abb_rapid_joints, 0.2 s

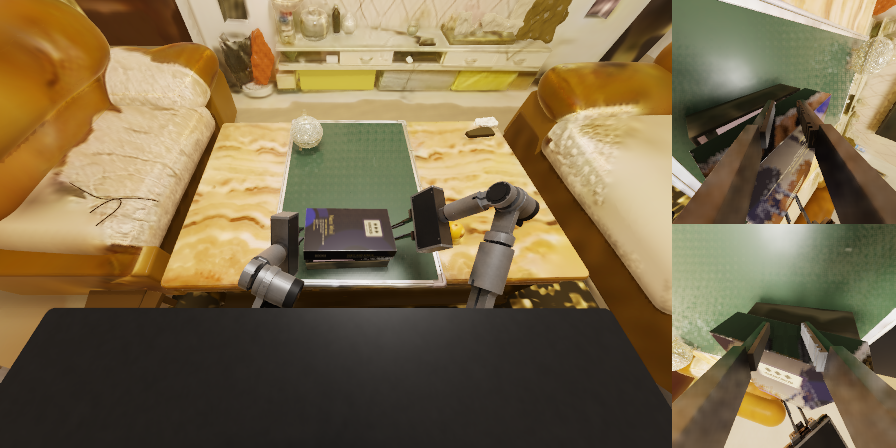R joints 122 -100 -71 -90 12 111 79, 504 -191 79, 21 46 -86, -97 0 -24, 32. L joints -65 -123 144 -114 56 74 -111, 489 100 96, 68 -13 -72, 73 -3 68, 23. Torso joints 321. Base. Camera 146 -1 696, 53 -1 -84, 0 -100 1
T_ROB_R: MoveAbsJ [121.9,-100.2,-71.0,-90.2,12.2,111.3,78.9], vmax, fine, tool0;
T_ROB_R: g_MoveTo 32.3;
T_ROB_L: MoveAbsJ [-64.9,-122.7,144.2,-113.9,56.0,74.3,-111.2], vmax, fine, tool0;
T_ROB_L: g_MoveTo 23.4;
Set_torso [320.7];
Set_base [0.0,0.0,0.0];

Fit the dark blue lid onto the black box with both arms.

T_ROB_R: MoveAbsJ [122.1,-100.8,-71.3,-89.8,11.9,111.1,79.5], vmax, fine, tool0;
T_ROB_R: g_MoveTo 32.1;
T_ROB_L: MoveAbsJ [-67.2,-119.6,145.1,-114.5,54.4,76.6,-113.8], vmax, fine, tool0;
T_ROB_L: g_MoveTo 21.8;
Set_base [0.2,0.2,0.0];
